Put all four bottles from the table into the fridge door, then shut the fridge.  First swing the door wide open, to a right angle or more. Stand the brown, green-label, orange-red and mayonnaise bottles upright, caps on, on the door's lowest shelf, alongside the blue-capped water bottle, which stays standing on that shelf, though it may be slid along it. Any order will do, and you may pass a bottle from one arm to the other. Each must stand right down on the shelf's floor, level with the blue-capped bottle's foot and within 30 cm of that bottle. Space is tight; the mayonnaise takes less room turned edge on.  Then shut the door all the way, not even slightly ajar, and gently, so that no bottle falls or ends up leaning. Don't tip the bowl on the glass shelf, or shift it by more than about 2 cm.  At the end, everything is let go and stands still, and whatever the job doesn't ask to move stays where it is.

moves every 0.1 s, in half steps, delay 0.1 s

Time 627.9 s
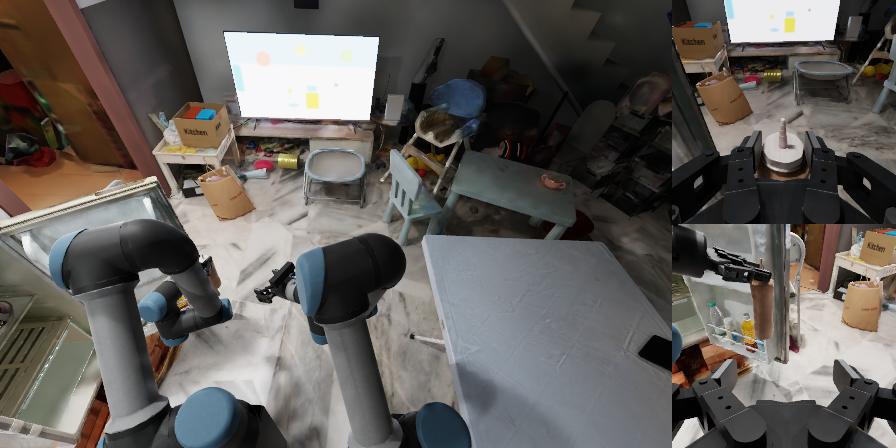C547 R441734388427547549556500583085 L376739416510539592599500489038

L237650446502420499490
L301616448502438499490
L270640416502426499490
L329606427502444499490
L313620402504436499490
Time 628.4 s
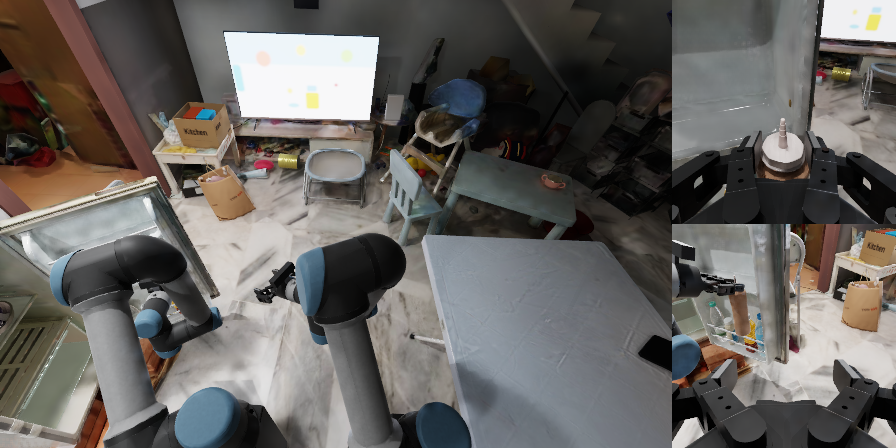C547 R441734388427547549556500583085 L342758410477538590597499526038

L324618390504438499490
L351604397504446499490
L394576421504460499490
L437550449502476499490
L466528471502486501490
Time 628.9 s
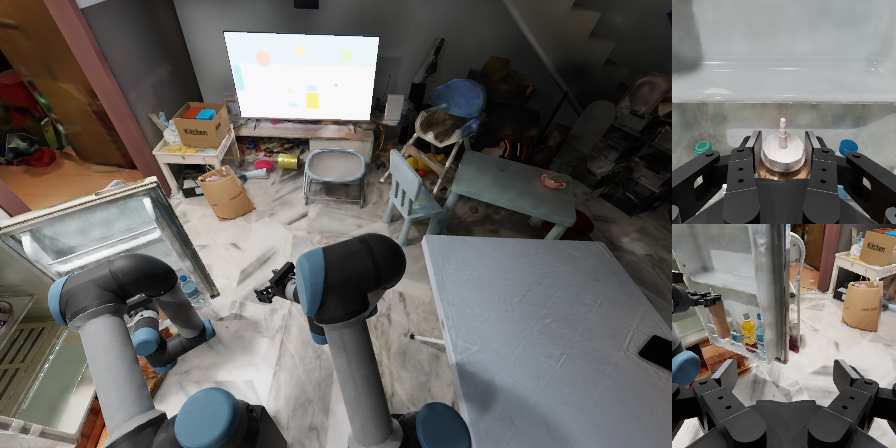C547 R441734388427547549556500583085 L318773396452536580586498552038

L486516484500494500490
L494510490
L497506495
L499504496
hold
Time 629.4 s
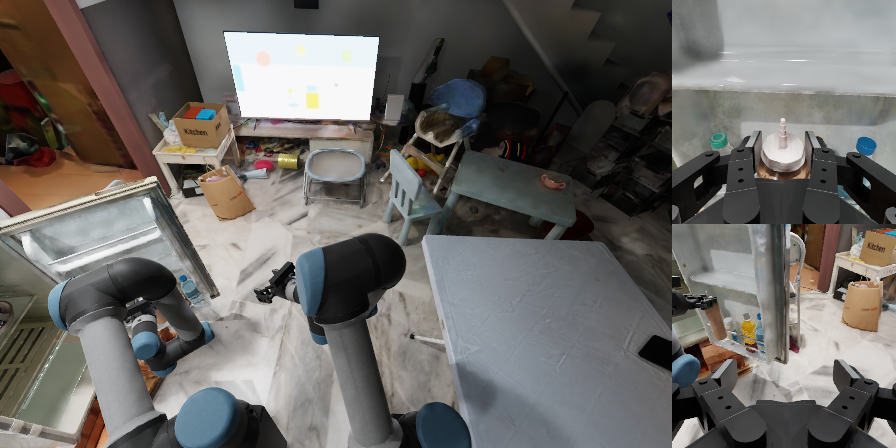C547 R441734388427547549556500583085 L315776394449536578583498555038

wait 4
L498500508503500503490
L495500513509500504490
L491500518513500507490
L490502524514498508490
L489502526516498508490
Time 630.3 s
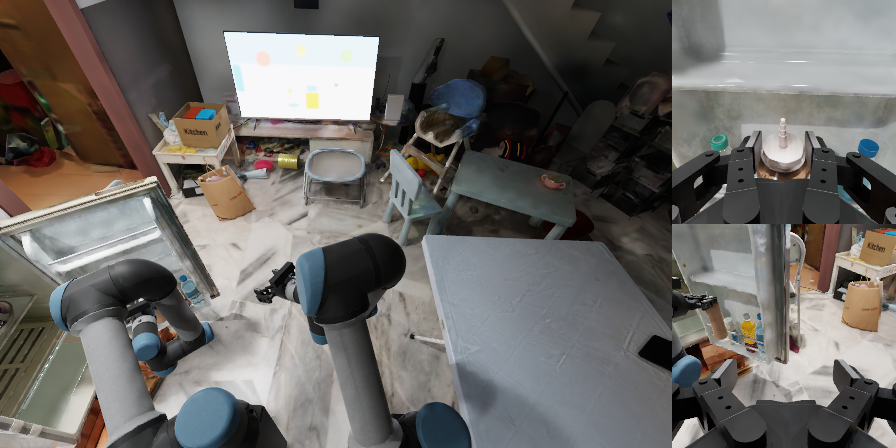C547 R441734388427547549556500583085 L314776394448533579583498555038

L489502528516498510490
L489502528516500510490
L489500528516500510490
L489502528518500511490
L489502528518500511490
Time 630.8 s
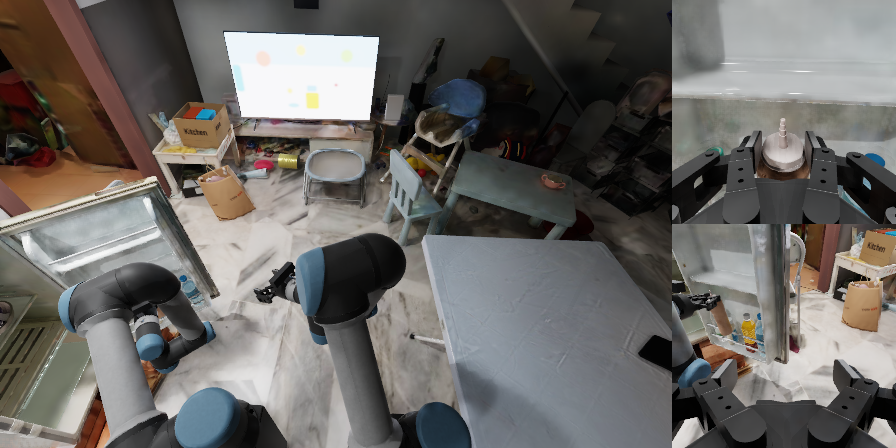C547 R441734388427547549556500583085 L312776398446524581583497556038

L489502526518500511490
L492502525516500508490
L493504521516500508490
L494504517516500508490
L496506515516500508490
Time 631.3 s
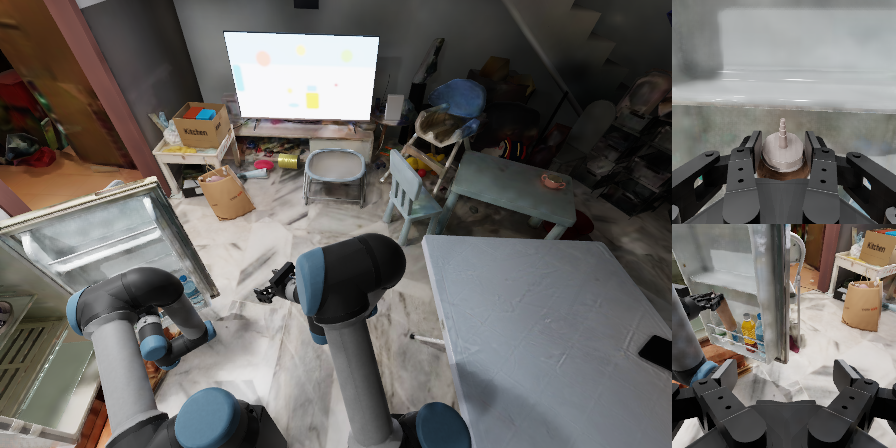C547 R441734388427547549556500583085 L310777401445514582583497556038

L496506514516500510490
L496508515514500508490
L495510517513500507490
L493514519507500504490
L493516521
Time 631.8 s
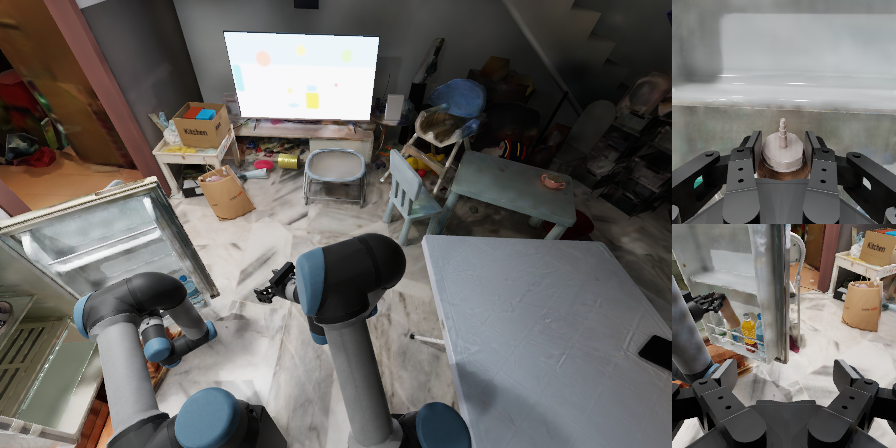C547 R441734388427547549556500583085 L309778403444505583583496556038

L492518523498500499490
L492520525
L489522526493500496490
L489524526489500493490
L488524530486500492490
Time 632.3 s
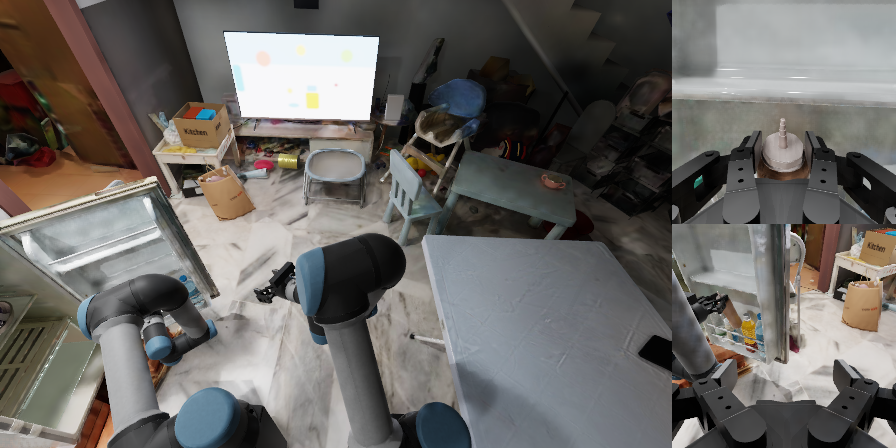C547 R441734388427547549556500583085 L308781406444505583583496556038

L486524529484502490490
L485520533482502489490
L485518533482502489490
L485518533482502489490
L486520531482500489490
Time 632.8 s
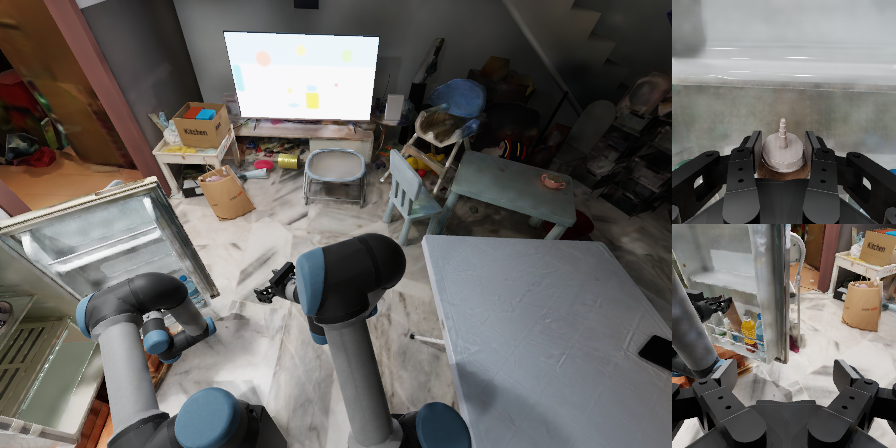C547 R441734388427547549556500583085 L306785410445515582583497556038

L486522529484500492490
L486524529484500492490
L489524528486500492490
L489524528486502492490
L491526527487502493490
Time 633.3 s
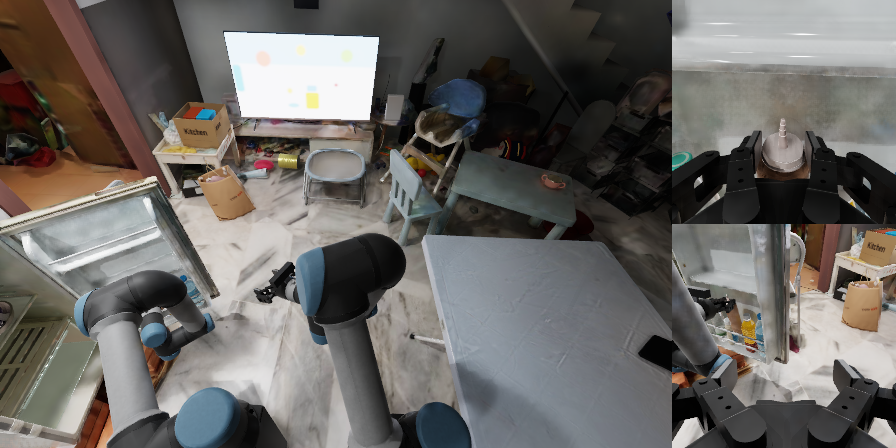C547 R441734388427547549556500583085 L304790413446526580583497556038

L492526525489502493490
L492528523491502496490
L493530521491500496490
L495534517493500496490
L498536514495500497490
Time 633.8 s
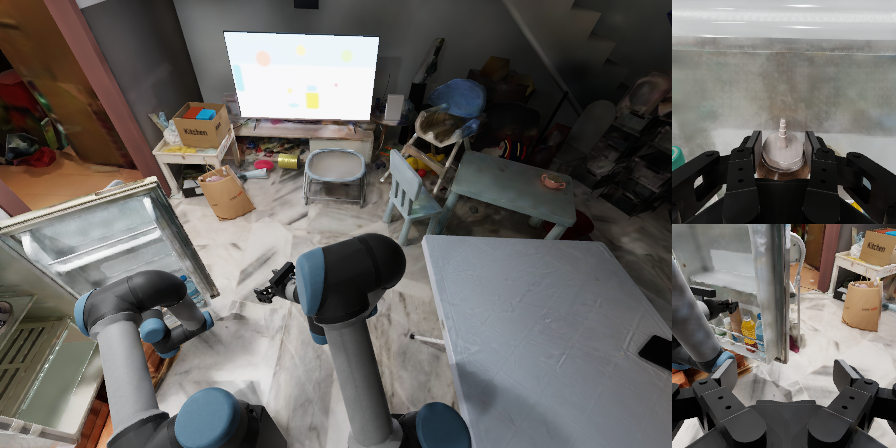C547 R441734388427547549556500583085 L302794416447532579583498556038

L499538510
L502538507
L503540505
L503540505
L503532505
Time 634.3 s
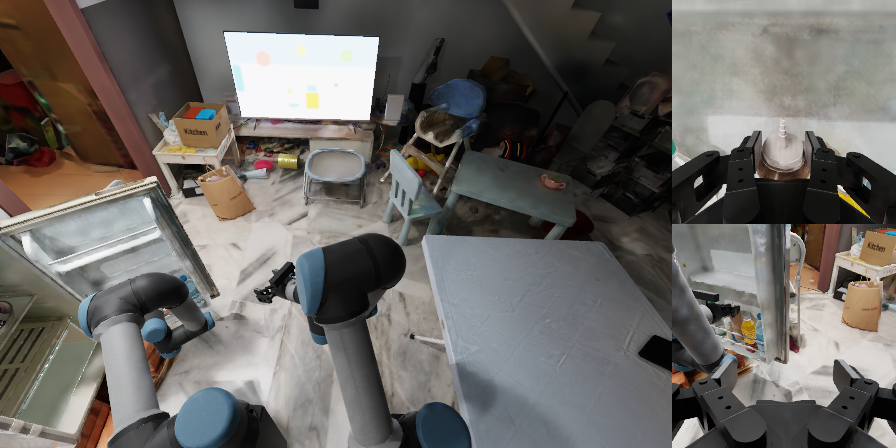C547 R441734388427547549556500583085 L302799417448534578583498556038

L503530505
L503528505
L503526505
L503524505
L503524505
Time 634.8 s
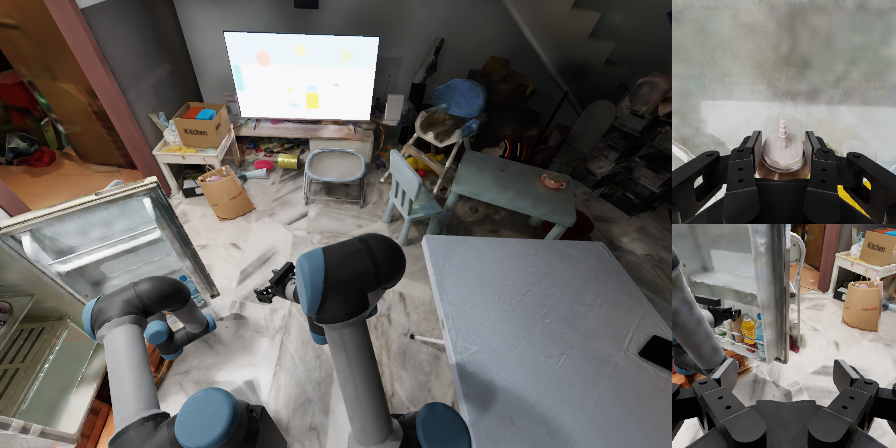C547 R441734388427547549556500583085 L302804417448534578583498556038

L503522503
L503520503
L503520503
L503518505
L503516505
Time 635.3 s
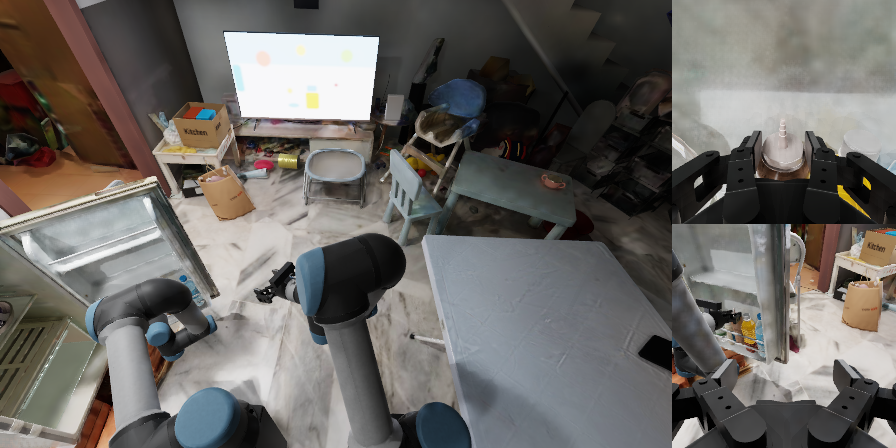C547 R441734388427547549556500583085 L302807417448534578583498556038

L503514505
L503514505
L503512505
L503510503
L503510503
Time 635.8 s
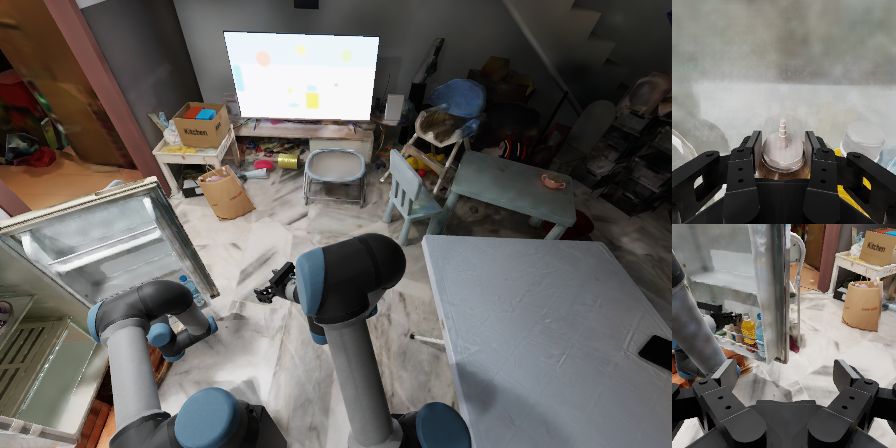C547 R441734388427547549556500583085 L302809417448534578583498556038

L501510502
L501508504
L501508504
L501508504
L503510503
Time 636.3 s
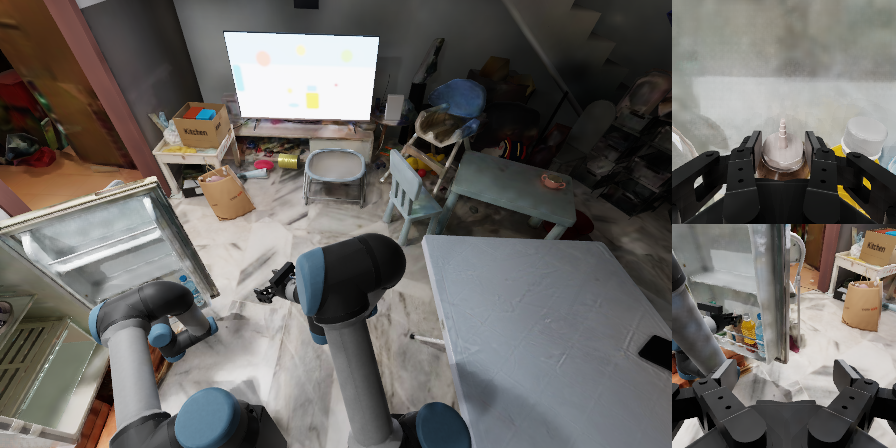C547 R441734388427547549556500583085 L302810417448534578583498556038

L503510503
L503510503
L503510505
L501508504
L501506504
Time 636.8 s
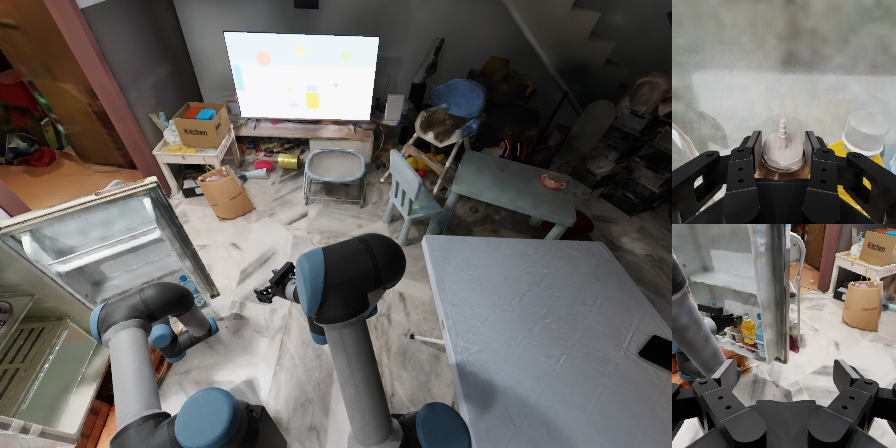C547 R441734388427547549556500583085 L302812417448534578583498556038

L501504504
L503504503
L503504503
L503504503
L501502502
L502502501
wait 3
